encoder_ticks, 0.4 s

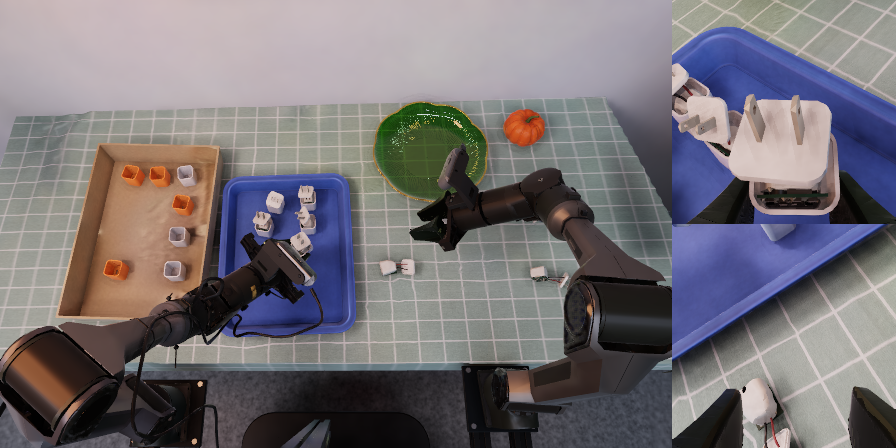R joints -8 96 -50 55 62 -97, 290 -168 126, 8 71 -70, 85 -41 -32, 41. L joints -38 90 -22 14 -30 -2, 260 61 88, 57 -57 -59, -76 -63 -14, 31. Camera -3 -2 900, 36 -1 -93, -4 -100 0
1960,3142,1484,2675,2754,940,41,1610,3073,1801,2202,1710,2024,31

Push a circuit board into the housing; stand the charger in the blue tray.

1805,3312,1322,2538,2795,1038,42,1587,3152,1698,1847,1885,2127,0
